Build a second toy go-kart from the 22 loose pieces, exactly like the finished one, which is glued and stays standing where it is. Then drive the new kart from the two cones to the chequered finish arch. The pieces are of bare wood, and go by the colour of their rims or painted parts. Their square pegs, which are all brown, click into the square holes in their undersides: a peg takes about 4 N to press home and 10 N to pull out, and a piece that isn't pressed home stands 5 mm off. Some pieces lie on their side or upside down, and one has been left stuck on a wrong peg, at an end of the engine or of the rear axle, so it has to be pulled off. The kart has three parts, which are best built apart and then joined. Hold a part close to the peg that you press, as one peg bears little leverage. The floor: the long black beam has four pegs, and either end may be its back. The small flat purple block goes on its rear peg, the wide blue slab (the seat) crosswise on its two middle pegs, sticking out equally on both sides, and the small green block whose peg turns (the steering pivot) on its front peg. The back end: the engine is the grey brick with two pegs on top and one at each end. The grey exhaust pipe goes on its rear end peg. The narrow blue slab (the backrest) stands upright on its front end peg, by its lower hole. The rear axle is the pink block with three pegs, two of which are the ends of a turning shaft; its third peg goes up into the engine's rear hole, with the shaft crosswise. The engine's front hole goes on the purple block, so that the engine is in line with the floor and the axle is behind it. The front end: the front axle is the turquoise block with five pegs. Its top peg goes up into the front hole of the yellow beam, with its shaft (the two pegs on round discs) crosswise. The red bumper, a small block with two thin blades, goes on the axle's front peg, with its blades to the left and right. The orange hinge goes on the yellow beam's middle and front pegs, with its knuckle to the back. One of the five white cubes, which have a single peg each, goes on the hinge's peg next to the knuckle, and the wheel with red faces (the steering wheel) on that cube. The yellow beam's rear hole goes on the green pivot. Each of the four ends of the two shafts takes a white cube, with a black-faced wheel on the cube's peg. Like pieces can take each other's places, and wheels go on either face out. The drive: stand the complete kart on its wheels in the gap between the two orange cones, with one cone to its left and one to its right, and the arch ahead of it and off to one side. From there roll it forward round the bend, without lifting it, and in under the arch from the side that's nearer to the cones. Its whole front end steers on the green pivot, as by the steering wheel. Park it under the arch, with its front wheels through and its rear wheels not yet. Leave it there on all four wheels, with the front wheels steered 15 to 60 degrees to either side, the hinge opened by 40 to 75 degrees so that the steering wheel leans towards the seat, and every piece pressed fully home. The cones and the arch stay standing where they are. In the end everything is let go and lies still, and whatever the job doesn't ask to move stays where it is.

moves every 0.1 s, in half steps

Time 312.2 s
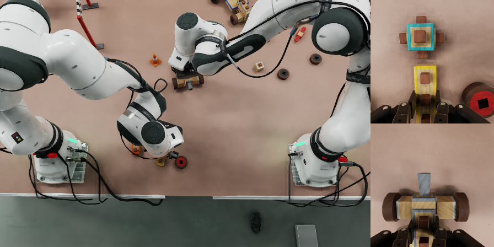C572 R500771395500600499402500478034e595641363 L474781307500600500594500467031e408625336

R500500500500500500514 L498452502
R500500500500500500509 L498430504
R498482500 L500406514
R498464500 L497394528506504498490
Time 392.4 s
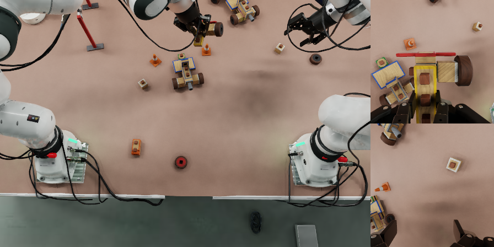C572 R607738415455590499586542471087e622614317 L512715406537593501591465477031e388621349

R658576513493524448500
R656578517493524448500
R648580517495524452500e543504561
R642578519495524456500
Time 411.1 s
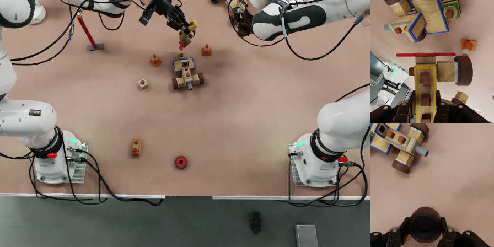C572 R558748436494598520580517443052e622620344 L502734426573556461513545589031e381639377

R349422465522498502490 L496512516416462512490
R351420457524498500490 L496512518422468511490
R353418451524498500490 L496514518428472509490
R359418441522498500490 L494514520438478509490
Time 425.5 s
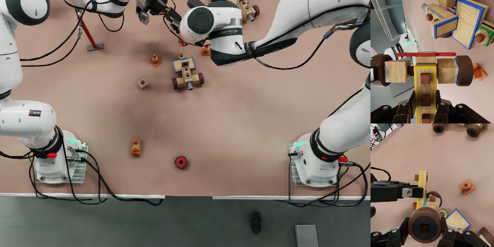C572 R497730416489586550583536457052e606624346 L500739433579536451490587548031e380654388

R518496496 L494508504
R518496496 L494508504
R516498496 L496508504
R516496496 L496506502
R514496494 L498506502
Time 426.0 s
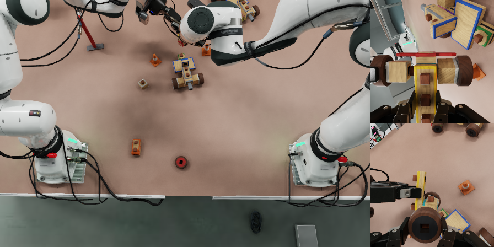C572 R498731417490586550582536456052e606624346 L499740434579537451489587548031e380654388

R514494494 L498504500
R512494494
R512492496
R512492496
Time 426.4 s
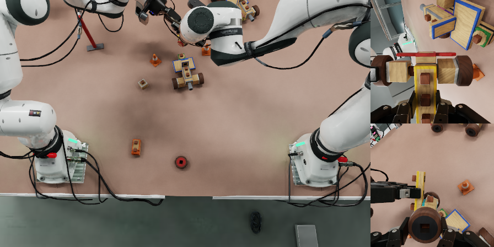C572 R498731417490586550583535456052e606624346 L499740434579537451489587548031e380654388

R512492496
R512492496
R512492496
R512492496
R512494496
R512494498
R510494498
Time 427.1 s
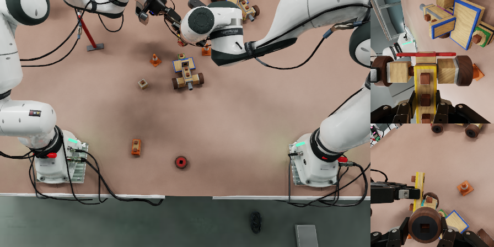C572 R499731417490586550583535457052e606624346 L499740434579537451489587548031e380654388

R506494496
R502496496
R500498496
hold
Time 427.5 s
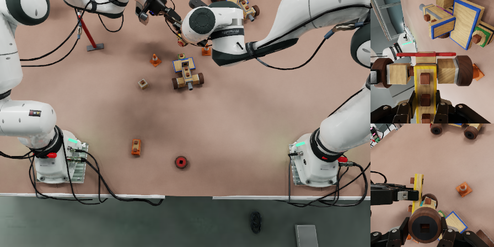C572 R500731417491586550583534457052e606624345 L499741434579537451489587549031e380654388

hold
R498500498
R498500500
hold
R498502502
hold
R498504502
R498504502
R498504502
R498506504
R498506504
R496508504
R496510504
R496510504
R496510504
R496508506
R494508506
R494508506
R494508506
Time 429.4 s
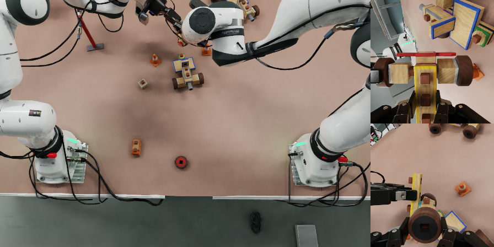C572 R500732417491586550583534456052e606624345 L499741434579537451489587549031e380654388

R494504506
R494502506
R494502504
R496502504
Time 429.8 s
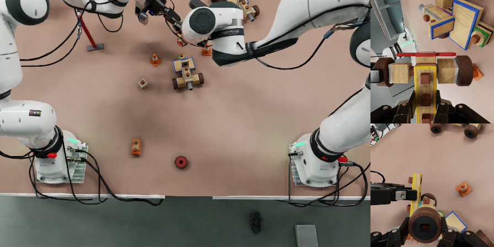C572 R500732417490586550583534457052e606624346 L499741434579537452489587549031e380654388

R496502504 L504498498
R496502502 L504498498
L504498496
L504498496
L506498496
L506498496
R496502502 L506498496
R494500502 L504498496
R494500504 L504498496
R492500502 L504498496
R492502502 L504498498
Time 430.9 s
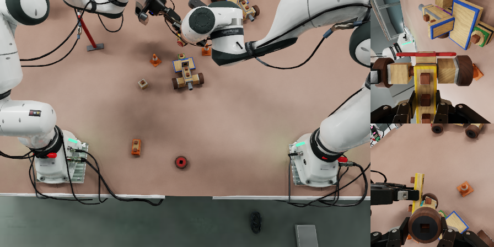C572 R499732417490586550583535457052e606624346 L499741434579537452489587549031e380654388

R492502502
R494504500
R496504502
R498504502
R500504502
R502504504
R502504502
R504504500
R504506500
R506506500
R506506500
R506506500
R506506500
R506506500
R506506500
R506506500
R506506500
R506506500
R508490490
R508474482
R503470470
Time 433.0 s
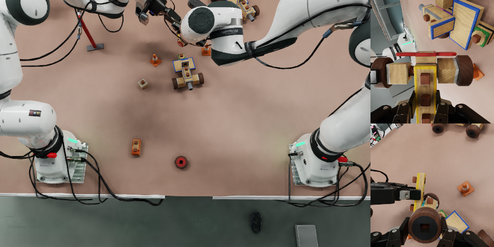C572 R498731417490586550583535457052e606624346 L499741434579537451490587549031e380654388

R501468462
R501468458 L498500504
R505472458 L494504510
R509474462498506498490 L490508514
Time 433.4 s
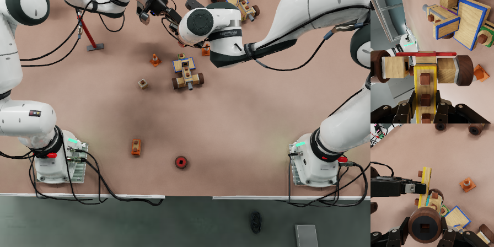C572 R496730414488586550584536458052e606624345 L500739432579537450490587548031e381653387

R513476464498506498490 L490510514
R511476462498506498490 L490510514
R507476458498506498490 L492510512
R507478454498506498490 L496508510
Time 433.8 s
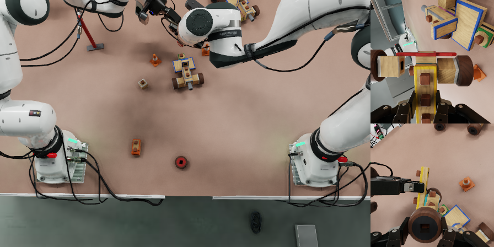C572 R496729413489586550583536458052e606624344 L499740433579537451489587548031e380653388

R507480458498506498490 L500506506
R509482460 L502504504
R509482464 L504502502
R511484466 L504502502
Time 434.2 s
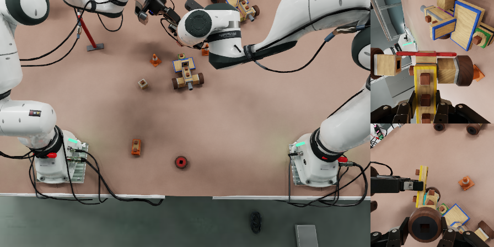C572 R495728412489586550583536457052e606623344 L499740434579537451489587548031e380653388

R511484466 L504502502
R511484466 L504502502
R511486470 L504502500
R516488484 L504500496
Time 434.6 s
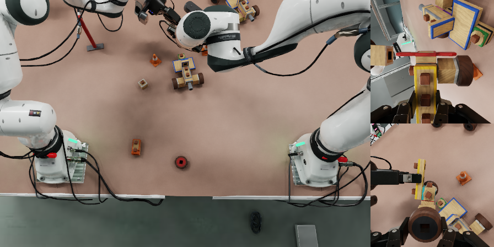C572 R495727408490587549582535455052e606622342 L499740434579538452488587549031e380653388

R518492500 L504500496
R514496508 L504500496
R508502510 L502500496
R502504512
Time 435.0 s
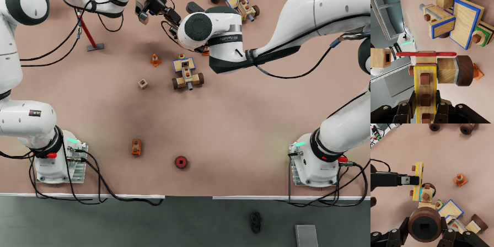C572 R497726407491586550582534455052e607621339 L499740434579537452489587549031e380654388

R500504510
R496502506
R492502502
R492502500
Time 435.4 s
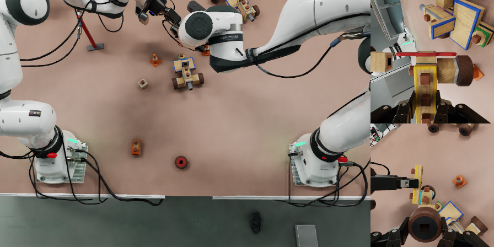C572 R498726408491586550582534454052e607621340 L499741434579537451489587549031e380654388

R492502500
R492502500
R492502500
R494502500
R494502500
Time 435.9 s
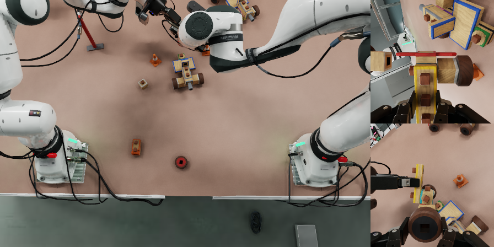C572 R497726408491586550582535455052e607621340 L499741434579537452489587549031e380654388

R496504500
R496504500
R496504500
R496502502
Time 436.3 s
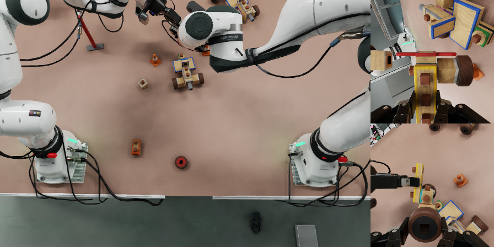C572 R497726408491586549582535455052e607621340 L499741434579537452489587549031e380654388

R496500502
R496498502
hold
hold
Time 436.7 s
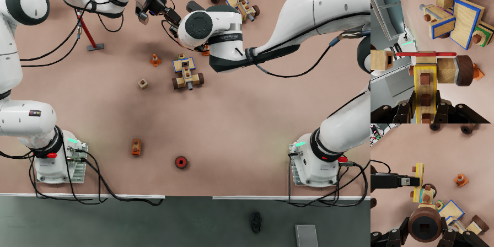C572 R497726408490587549582535455052e607622340 L499740434579537451489587549031e380654388

hold
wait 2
R502500502502486492490
R504498504502474484490
R504496506502464480490
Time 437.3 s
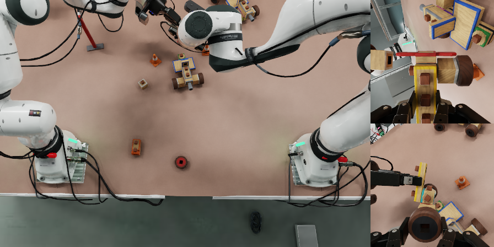C572 R497726408490586549587531463052e607622340 L499740434579537451489587549031e380654388

R506496506502462478490
R508498506500460478490
R508498504498460476490
R508498502498460476490
